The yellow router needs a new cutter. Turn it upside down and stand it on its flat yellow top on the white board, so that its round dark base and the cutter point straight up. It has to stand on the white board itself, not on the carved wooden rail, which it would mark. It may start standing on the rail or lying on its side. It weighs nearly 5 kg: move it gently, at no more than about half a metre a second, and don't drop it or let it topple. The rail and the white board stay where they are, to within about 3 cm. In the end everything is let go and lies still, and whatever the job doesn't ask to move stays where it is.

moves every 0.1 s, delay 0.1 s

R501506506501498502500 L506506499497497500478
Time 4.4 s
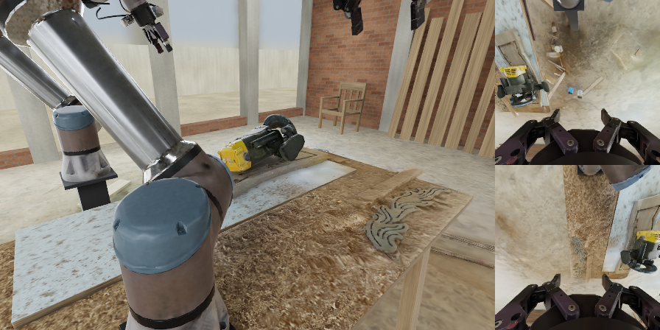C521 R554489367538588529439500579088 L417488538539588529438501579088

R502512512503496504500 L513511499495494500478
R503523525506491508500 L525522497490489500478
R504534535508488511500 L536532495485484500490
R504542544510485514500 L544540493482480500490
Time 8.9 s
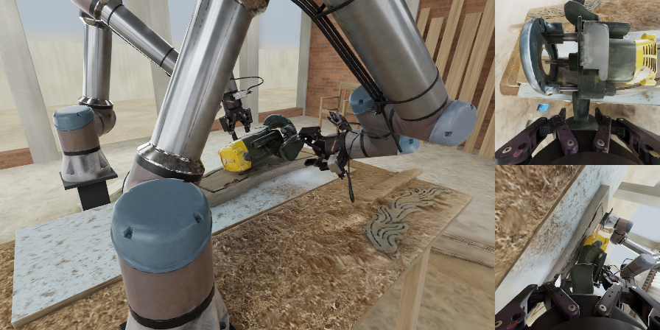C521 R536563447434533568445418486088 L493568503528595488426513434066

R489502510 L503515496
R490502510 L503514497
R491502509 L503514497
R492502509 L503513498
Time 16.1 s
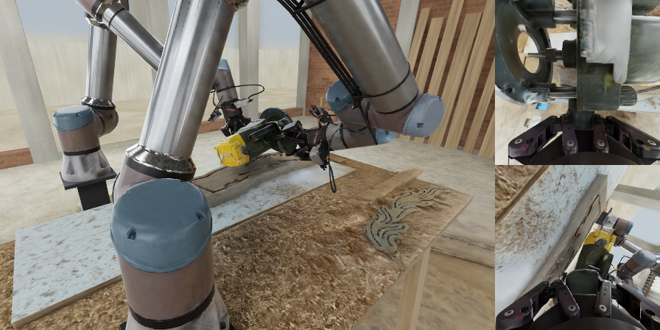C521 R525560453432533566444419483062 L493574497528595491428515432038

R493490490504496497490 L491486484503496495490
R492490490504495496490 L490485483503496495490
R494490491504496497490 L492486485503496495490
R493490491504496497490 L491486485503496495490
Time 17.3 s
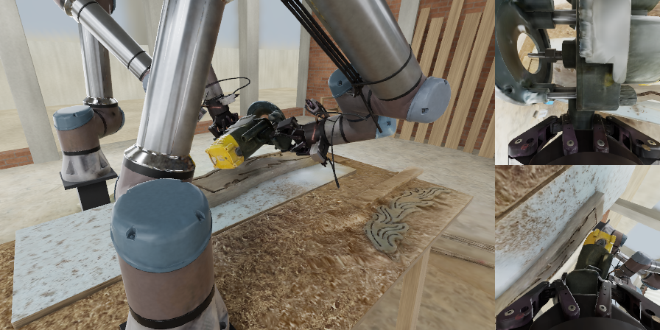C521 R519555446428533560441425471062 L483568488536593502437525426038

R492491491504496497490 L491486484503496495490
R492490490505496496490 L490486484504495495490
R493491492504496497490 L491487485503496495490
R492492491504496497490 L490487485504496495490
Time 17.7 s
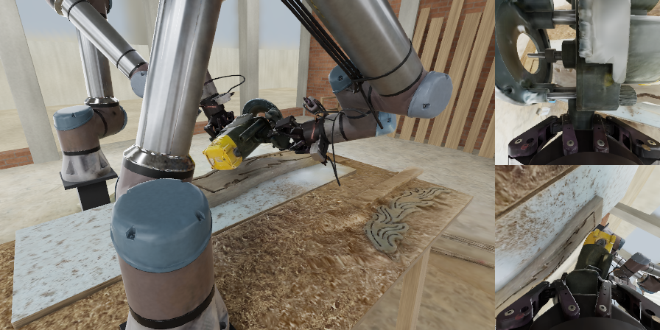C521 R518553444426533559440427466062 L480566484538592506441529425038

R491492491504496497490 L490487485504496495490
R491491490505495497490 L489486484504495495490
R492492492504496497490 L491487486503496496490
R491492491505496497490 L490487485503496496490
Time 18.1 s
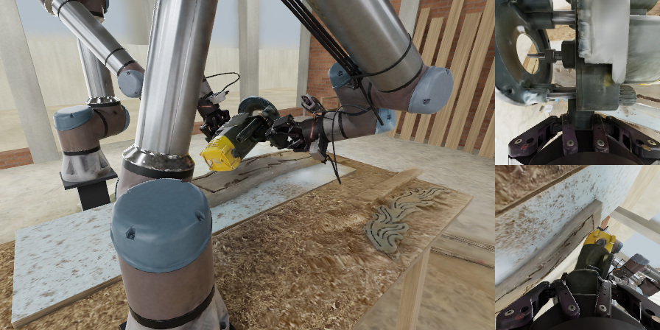C521 R516552442425533557440430462062 L477564481540591511444533424038

R491492491505496497490 L490487485504496496490
R490492490505495497490 L488487484504495495490
R492493492504496497490 L490488485504496495490
R491492492505495497490 L490488485504496495490
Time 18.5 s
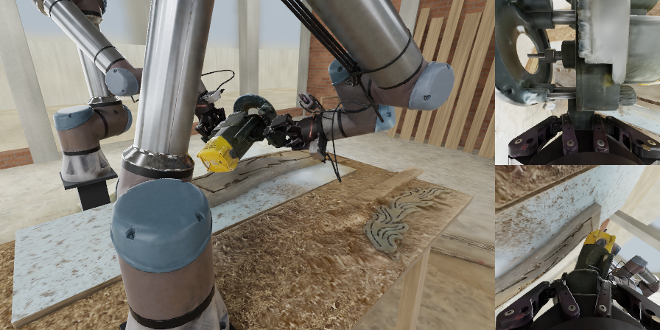C521 R514550440424533555440433457062 L474562478542590515448537423038

R491492491505495497490 L489487485504496495490
R490492491505495497490 L488487484504495495490
R491493492505496497490 L490488486504496496490
R491493492505496497490 L489488485504495496490
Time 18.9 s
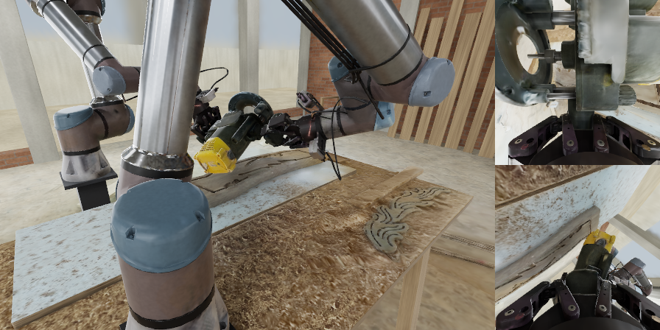C521 R512549437422533553440436452062 L471560475543588520452542423038

R490493492505496497490 L489488485504495496490
R490493491506495497490 L488488484505495495490
R491493492505496498490 L490489486504496496490
R491494492505496498490 L489488486504496495490
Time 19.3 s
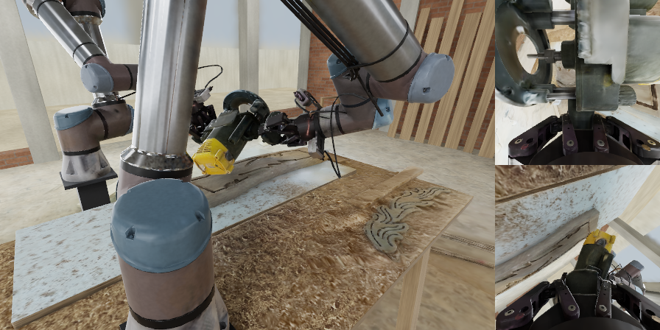C521 R510548436421533552441439447062 L468559471544586525456546423038

R490493492506495498490 L489488485505496495490
R489493491506495497490 L487488485505495495490
R490494492505496497490 L489489486505496496490
R490494492506496497490 L488489486505495496490
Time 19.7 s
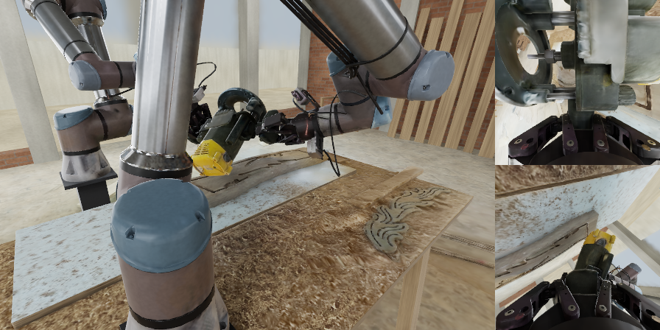C521 R508547434419532550442443442062 L464557468545584531460550423038

R489494492506495497490 L488489486505495496490
R489494491507495497490 L487488485506495495490
R490494493506496498490 L489489487505496496490
R489494493506496497490 L489489486505496496490
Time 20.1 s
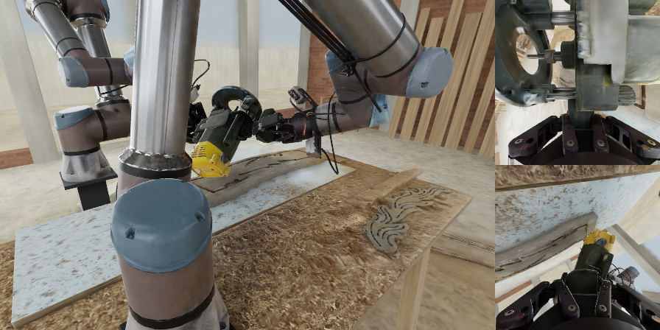C521 R505546432418532548443447438062 L461555465546581536464554424038

R488495493506495497490 L489488485506496496490
R487495493507495497490 L488488484506495496490
R488495494506496498490 L490489486505496496490
R487495494507496498490 L490488485506496496490
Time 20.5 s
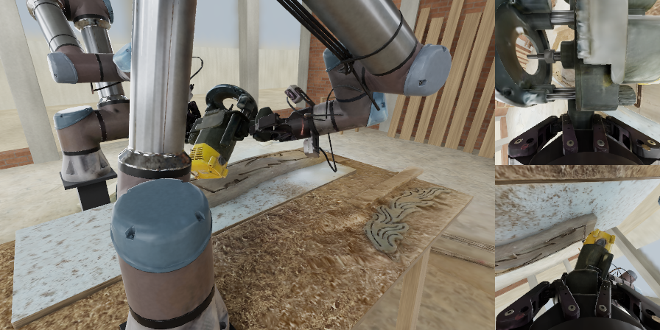C521 R503545430417531547444452433062 L457554462546578542468559426038

R487495493507495498490 L489488484506496495490
R486495492508495498490 L488487483506495495490
R488495493507495498490 L490488485505496495490
R487495493507495498490 L489488485506496495490
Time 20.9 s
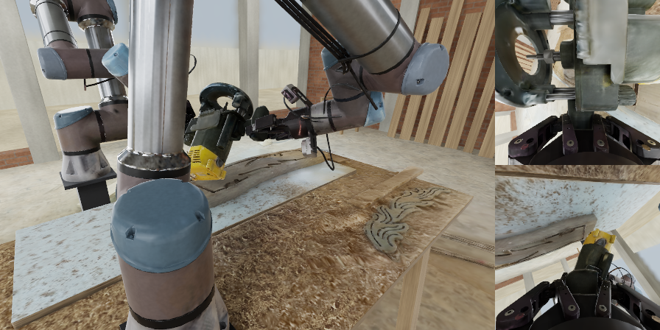C521 R500544428416530545446457428062 L454553459546575549472564428038

R487495492507495498490 L488488485506496495490
R486495492508495498490 L487488484507496495490
R488495492507496498490 L489489486506496496490
R487496492507496498490 L488489486507496496490
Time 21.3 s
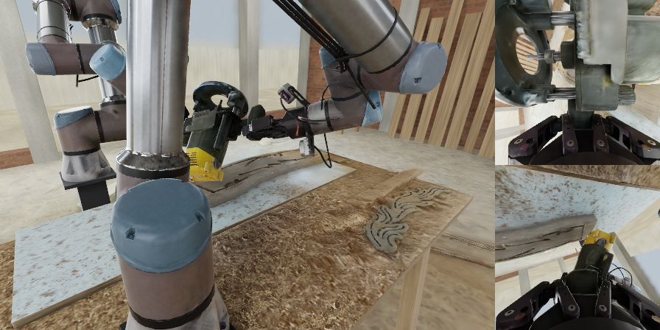C521 R498543427415529544448462424062 L450551456546571554476568431038

R487496492507496498490 L487489485507496496490
R486496491508496498490 L486489484507496496490
R488496492507496498490 L488490486506497497490
R487496492507496498490 L487490485506497497490
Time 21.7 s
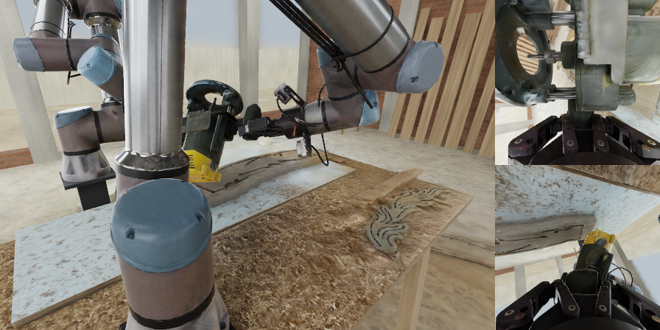C521 R495542425414528542450468420062 L447549453545566560480573435038

R487496492508496498490 L487490485507497497490
R485496492508496498490 L486490484508496497490
R487497493508496498490 L488492486507497497490
R486497493508496498490 L487492485507497497490
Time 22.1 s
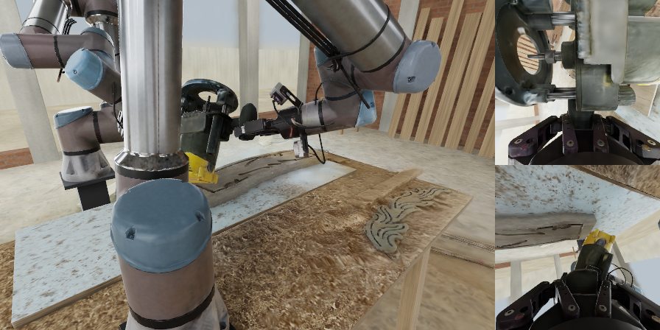C521 R492542423413527541452474416062 L443547450544561566484577439038

R486497492508496499490 L486492485507497497490
R485497492508496499490 L485491483508497497490
R486497492507497499490 L487492485507497497490
R486497492508497499490 L487492485507497497490
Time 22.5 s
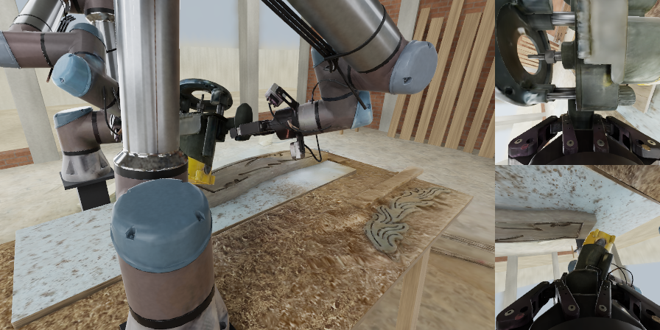C521 R489541421412526540455480413062 L439546447543556571487581444038

R485497492508497499490 L486492485507497497490
R485498491509496499490 L485492484508497497490
R486498492507497499490 L487493485507497498490
R486498491508497499490 L487493485507497498490
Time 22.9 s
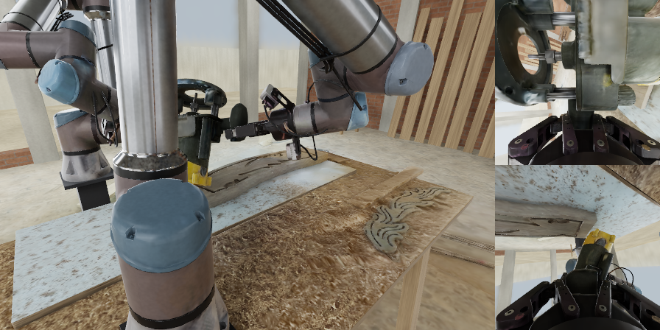C521 R486541419411524539457487411062 L436545444542550576490585449038

R486498491508497499490 L486493485507497498490
R485498490509496499490 L485493484508497498490
R486498491507497499490 L487494485507498498490
R486498491508497499490 L486494485507498498490
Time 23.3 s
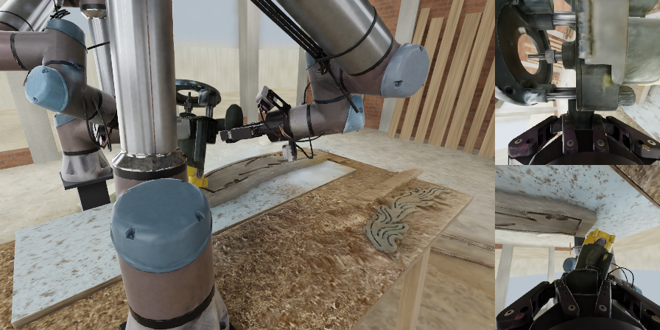C521 R483541418411523538459493409062 L432543441540545580492588454038

R485498491508497499490 L485494485507498498490
R484498490508497499490 L484494484508498498490
R486499491507497500490 L486494486507498499490
R486499491508497500490 L486494485507498499490
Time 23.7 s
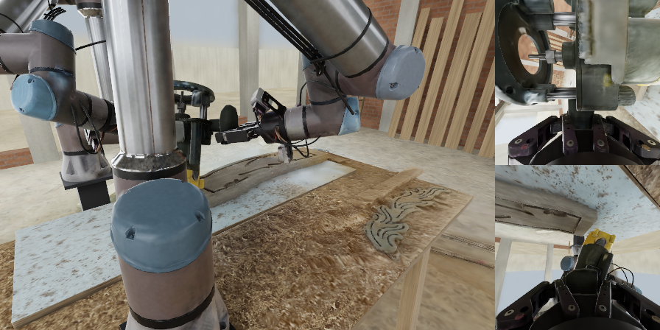C521 R480541415410522537462499408062 L428542438538539583494591460038

R486499491508497500490 L486494485508498499490
R484499490509497499490 L485494484508498499490
R486499491507498499490 L487495486507498499490
R485499491507498499490 L486495485507498499490
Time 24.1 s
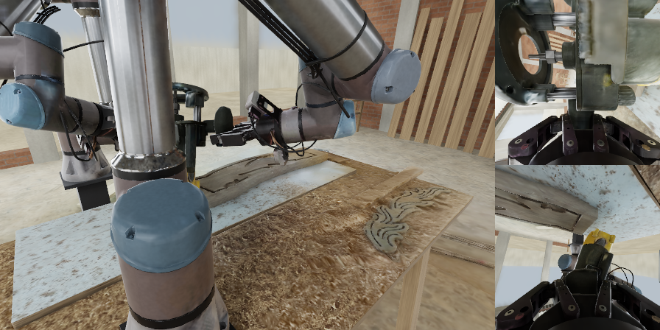C521 R477541413409520536464506407062 L425541435537534587496594465038

R485499490508498500490 L486495485508498499490
R484499490508497500490 L485495484508498499490
R486499491507498500490 L487495486507498499490
R486499490507497500490 L486495485507498499490
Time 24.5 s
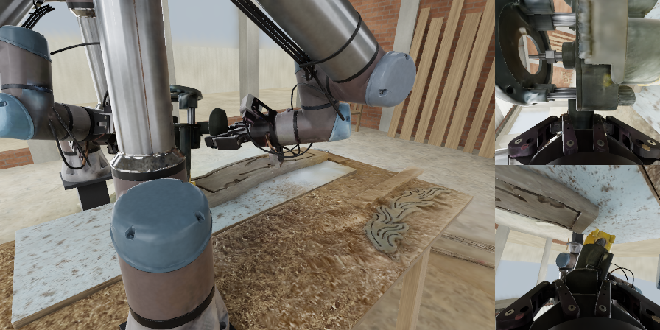C521 R474541411408518536466512407061 L421541431535528589497596471038

R485499490508497500490 L485495484508498499490
R484499489508497500490 L484495483508498499490
R486499490507498500490 L486496486507499499490
R486500490508498500490 L486496485508499499490
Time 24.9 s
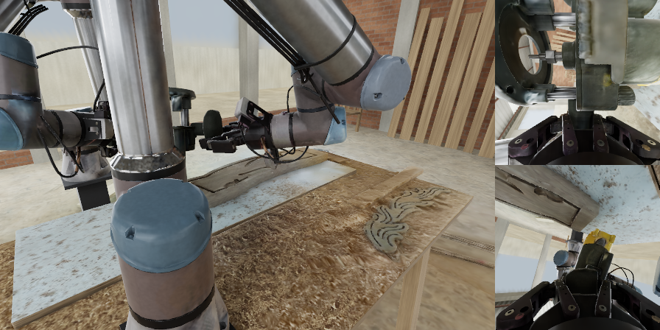C521 R470541409408516535468518407061 L417540428533522592498597477038

R485500490508498500490 L486496485508498499490
R484500489508498500490 L485496484509498499490
R486500491507498500490 L487496486507498499490
R485500491508498501490 L486496485508498500490
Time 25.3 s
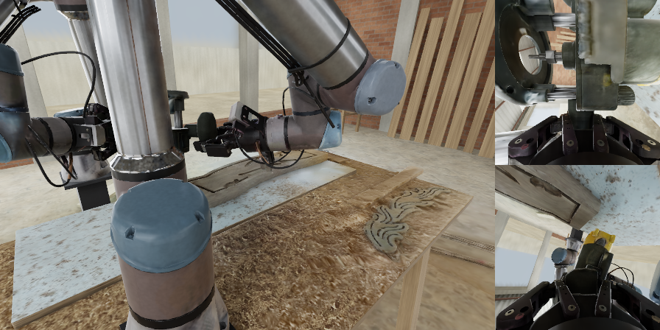C521 R467542407407515534470524408061 L414539424532516594499599484038

R485501491508498501490 L486496485508498500490
R485501490509497501490 L486496484509498500490
R486501491508498501490 L487497485508498500490
R487502491507498500490 L488498486507499500490
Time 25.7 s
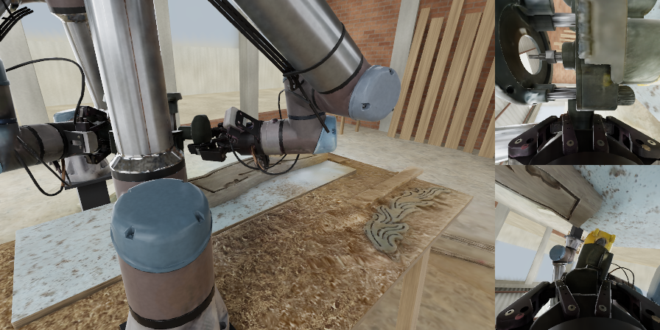C521 R464542405406512533472530409061 L410539421529510595499600490038

R488503491506498500490 L489499487507499500490
R488503492506498500490 L489500488506499500490
R489504493505498500490 L490501489505499500490
R490504493505499500490 L491501490505499500490
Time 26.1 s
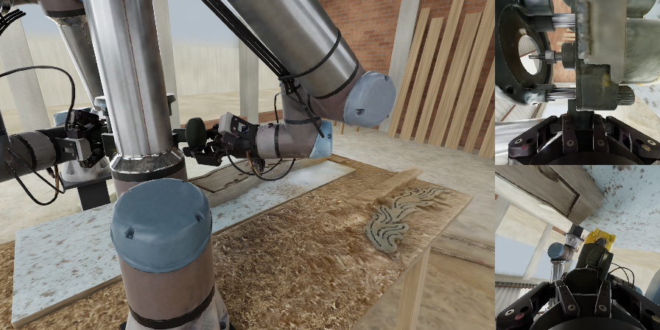C521 R461543403406511532474535410061 L407539418528504596499600496038

R491503494504499501490 L492501491504499500490
R493504495503499501490 L494502493503500500490
R495505496 L496503495
R496506497 L498505497
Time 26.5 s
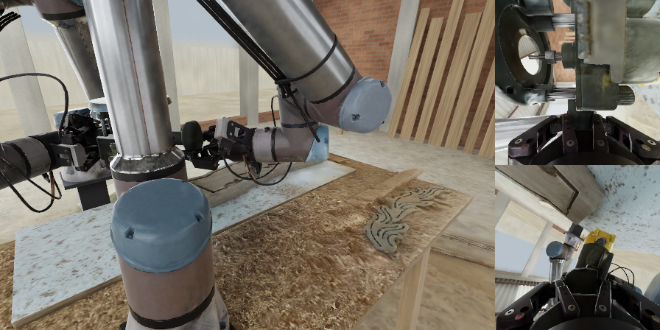C521 R460544401405510531475538411061 L405540416527501596499600499038

R497507498 L499505498
R497507498 L499506498
R498506499 L500505499
R498506499 L500505499
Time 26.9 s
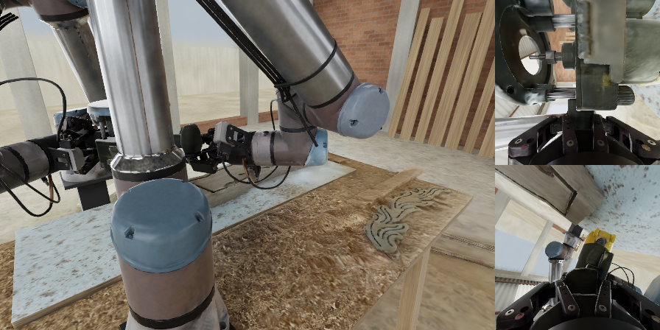C521 R459546401405509531475539411061 L405541415527501596499600500038

R498505499 L500504499
R498504499 L500504499
R498504499 L500503499
R498503499 L500502500
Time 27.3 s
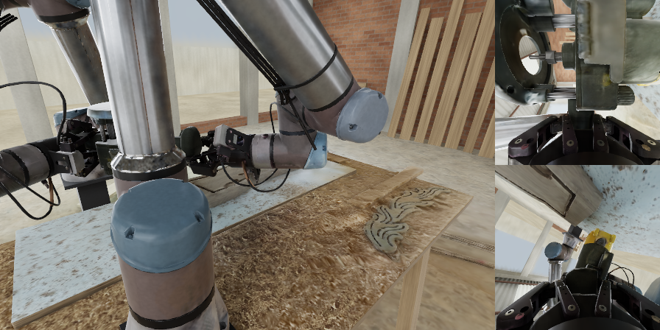C521 R459547401405509531475539411061 L405543415527501596499600500038

R499503499 L501502500
R499503499 L501502500
R499503499 L501502500
R499503499 L501502500
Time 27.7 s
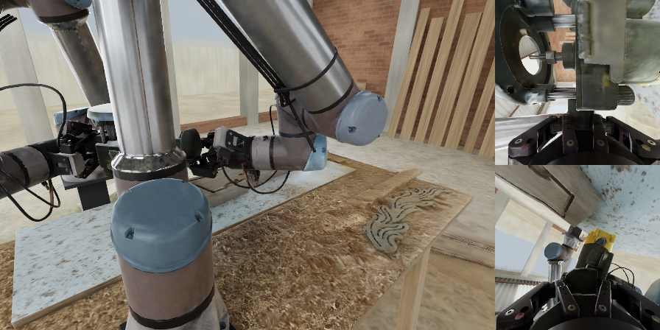C521 R459548401405509531475539411061 L405544415527501596499600499038

R499503499 L501502500
R499503499 L501503500
R499503499 L501503500
R499503500 L501503500
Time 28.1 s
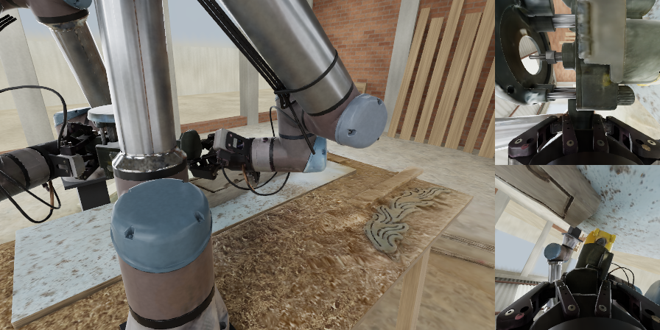C521 R459549400405509531475539411061 L405544415527501596499600499038

R499502500 L501502500
hold
hold
R498500500 L502499500
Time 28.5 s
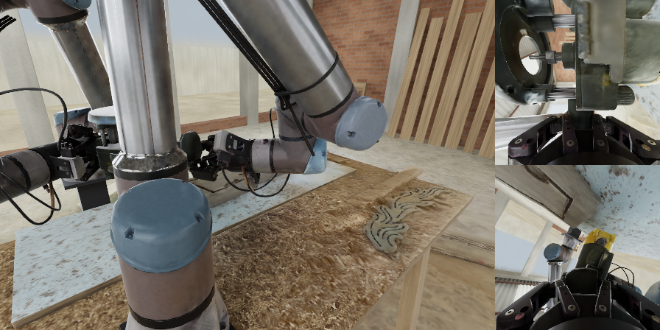C521 R459550400405509531475539411061 L405545415527501596499600500038

L502499500
L502499500
L502499500
R498499500
R498499500
R498499499
R498499499
R498499499
R498499499
R498502499 L501502500
R498505499 L501504500
R499507499 L501506500
R499509499 L501508501
R499509499499500502490 L500508501
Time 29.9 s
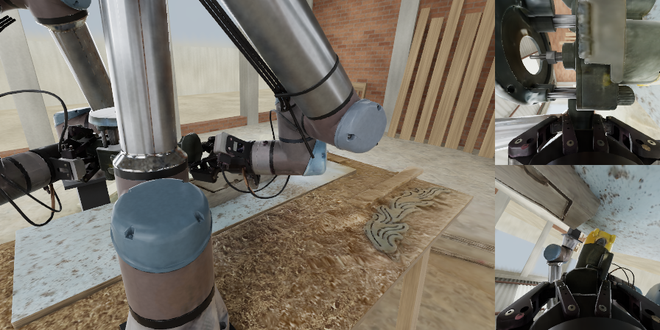C521 R459551401405509531475539411061 L405546415527500596499600500038

R499509499 L500508501499500501490
R499508499 L500507501
R499506499 L500505500
R499505499 L500504500
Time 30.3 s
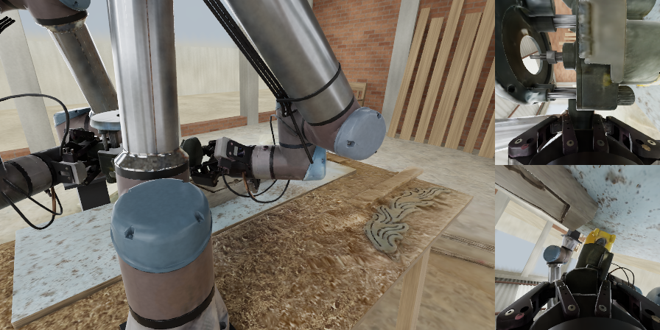C521 R459553401405509531474538411061 L405548415528501596499600499038

R499505499 L500504500
R499505499 L500504500
R499505499 L500504501
R499504499 L500504501
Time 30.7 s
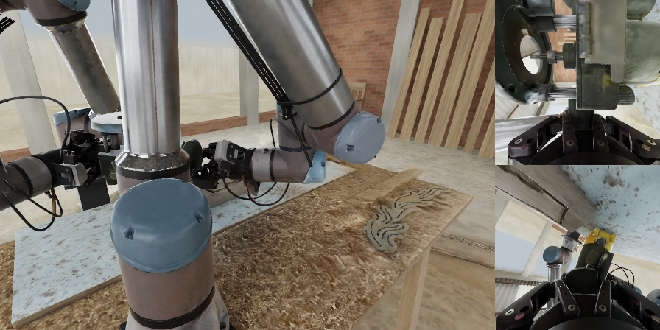C521 R459555401405508531474538411061 L405549415528502596498600499038

R499504499 L500504501
R499504499 L500503501
R499503499 L500503500
R499503499 L501502500
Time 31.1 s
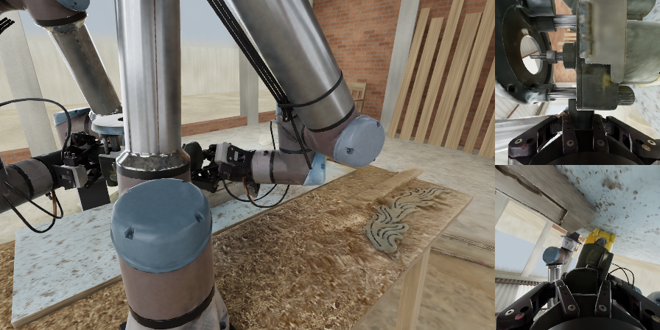C521 R459556401405508531474538411061 L405550415528502596498600499038

R499503499 L501503500
R499503499 L501503500
R498503499 L501503500
R498502499 L500503500
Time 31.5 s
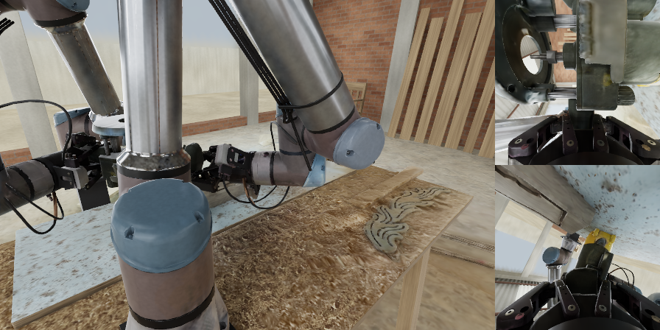C521 R459556401405508531474538411061 L405551415527501596498600499038

R498503499 L500504500
R498504499 L500505500
R499505498 L500506500
R499505498 L500505499
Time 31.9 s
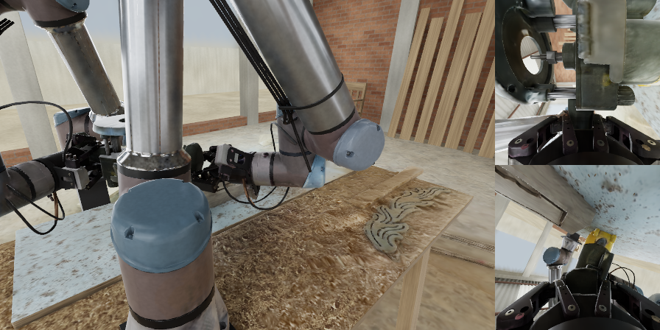C521 R459557401405508532473538411061 L405551415527501596498600500038

R499505497 L500505499
R498505497 L500505498
R498505497 L500504499
R498505497 L499504499
R498505497 L499504499
R500500500500500500490 L500500500500500500490
hold
R500495502 L500495500
R500494502 L500494500
R500495502 L500494500
R500490502 L500489500
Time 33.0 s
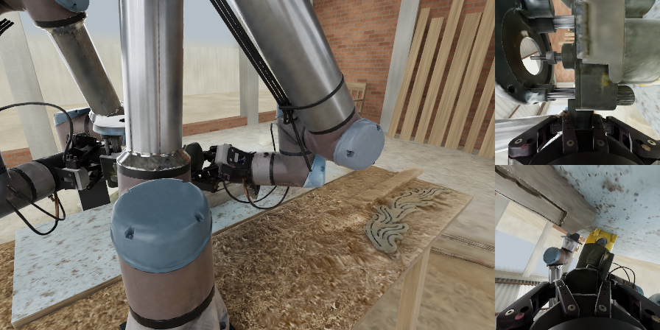C521 R459556401405508532473537411061 L405551415527500596498600500038

R500486501 L500485500
R500488501 L500482500
R500490501 L500480500
R500493500 L500478500
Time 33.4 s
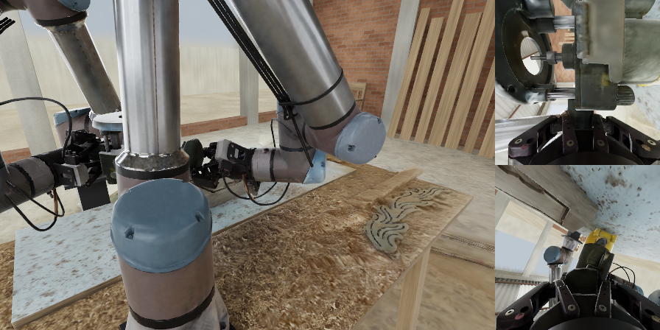C521 R459554401405508531474537411061 L405548415528500596498600500038

R500496500 L499477500
R500497500 L499477500
L499477501
L499477501
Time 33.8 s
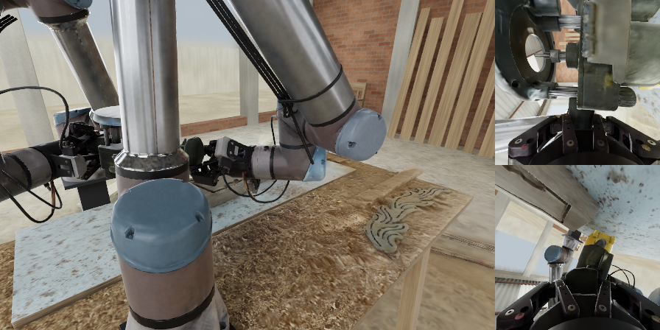C521 R459553402405508532473537411061 L405544415528501596498600500038

L499481501
R500502500 L499487501
R500503500 L499493501
R499503500 L500495500
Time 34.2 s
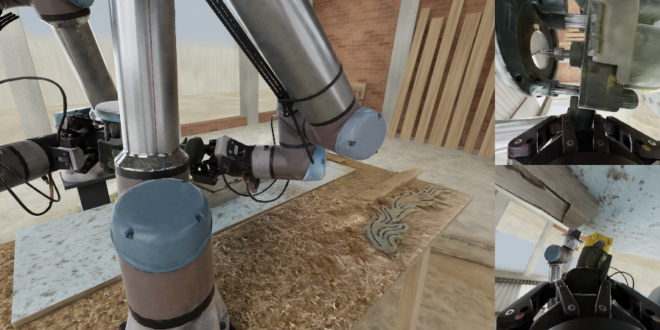C521 R459552402405507532473537411061 L406540415528501596498600500038

R498503500 L500496500
R497503501 L501496500
R497503500 L500497500
R498502500 L501498500
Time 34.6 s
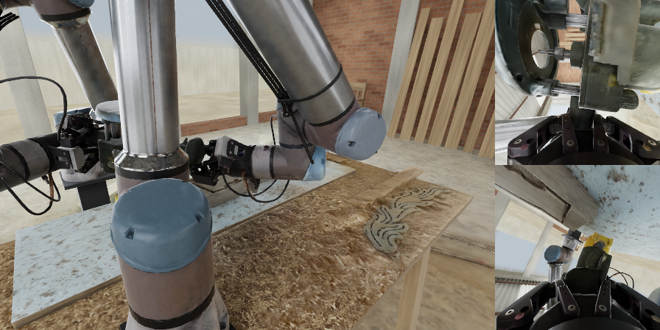C521 R459553402405508532473537411061 L406540415528500596498600500039

R498502500 L501498500
R498502500 L502498500
R498502500 L501498500
R498501500 L501498500
R498501499
R498501499
R498501499
R498501499
R498501499
R498501499
R498502499 L501500500
R498503499
R499503499
R499504499 L501501500
R499504499
R499503499
